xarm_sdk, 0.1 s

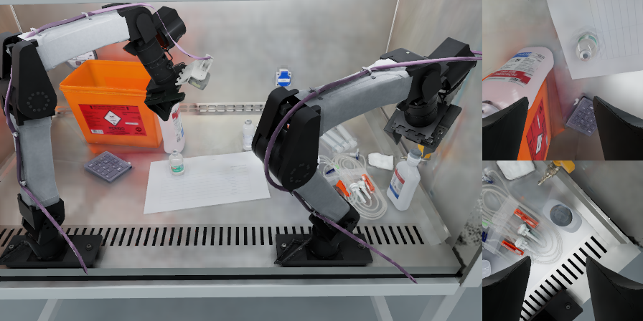R 129 -502 219, 46 -46 -76, -71 -71 0, 58. L 303 59 211, 13 -33 -94, -97 14 -19, 69. Camera -472 -128 681, 76 0 -64, 0 -100 -1
right.set_servo_cartesian([129.3, -502.2, 219.3, -179.7, -40.6, -45.1])
right.set_gripper_position(567)
left.set_servo_cartesian([303.2, 59.2, 211.0, -168.7, -17.4, -101.4])
left.set_gripper_position(672)

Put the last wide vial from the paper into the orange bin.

right.set_servo_cartesian([129.4, -502.2, 219.3, -179.6, -40.7, -45.0])
right.set_gripper_position(568)
left.set_servo_cartesian([293.6, 59.7, 188.1, -170.1, -15.2, -99.5])
left.set_gripper_position(680)
